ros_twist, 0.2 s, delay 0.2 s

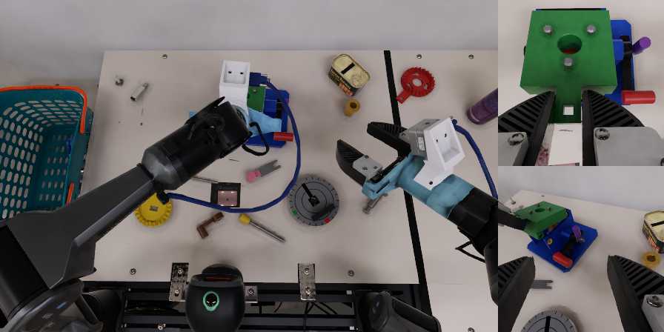R 309 -217 193, 70 55 -44, 52 -83 -20, 68. L 378 -1 129, 49 -6 -87, -11 -99 1, 22. Camera 109 -27 685, 29 1 -96, 1 -100 -1

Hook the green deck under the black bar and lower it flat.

right_twist: {linear: {x: 0.000, y: 0.000, z: 0.000}, angular: {x: 0.00, y: 0.00, z: 0.00}}
right_gripper: {position: 0.069}
left_twist: {linear: {x: 0.019, y: 0.000, z: 0.004}, angular: {x: 0.01, y: 0.01, z: 0.02}}
left_gripper: {position: 0.000}
